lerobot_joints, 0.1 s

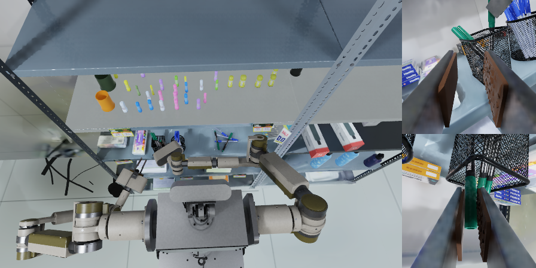R joints -33 107 -71 2 67 -113, 491 204 134, 76 36 -54, -50 86 -13, 9. L joints 72 27 -98 101 62 -134, 399 315 93, 92 -40 -1, -38 -87 -30, 21. Camera -111 4 1361, 47 -2 -88, -4 -100 0
{"right_j1.pos": -33.0, "right_j2.pos": 106.9, "right_j3.pos": -70.9, "right_j4.pos": 2.1, "right_j5.pos": 67.0, "right_j6.pos": -113.1, "right_grip.pos": 11, "left_j1.pos": 72.0, "left_j2.pos": 27.2, "left_j3.pos": -97.9, "left_j4.pos": 100.6, "left_j5.pos": 62.3, "left_j6.pos": -133.9, "left_grip.pos": 26}

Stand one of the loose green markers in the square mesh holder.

{"right_j1.pos": -32.7, "right_j2.pos": 107.4, "right_j3.pos": -69.4, "right_j4.pos": 3.3, "right_j5.pos": 66.0, "right_j6.pos": -113.7, "right_grip.pos": 0, "left_j1.pos": 72.0, "left_j2.pos": 27.2, "left_j3.pos": -98.4, "left_j4.pos": 100.2, "left_j5.pos": 62.0, "left_j6.pos": -133.4, "left_grip.pos": 26}
